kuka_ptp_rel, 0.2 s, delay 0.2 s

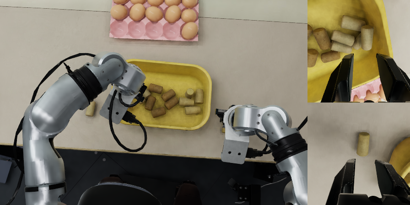R joints -67 -70 60 4 -30 -58 60, 275 -186 67, 15 0 -99, 1 100 0, 25. L joints -104 34 -96 32 22 -64 -62, 324 68 85, 19 12 -97, 35 92 18, 28. Camera 85 -27 904, 25 3 -97, 13 -99 0

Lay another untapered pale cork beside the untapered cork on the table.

R: PTP_REL {A1 -1.02, A2 -0.79, A3 0.17, A4 -0.19, A5 1.85, A6 -0.47, A7 1.18}
R: GRIP(29.2)
L: PTP_REL {A1 -0.13, A2 0.00, A3 -0.13, A4 -0.02, A5 0.07, A6 0.02, A7 0.14}
L: GRIP(29.0)
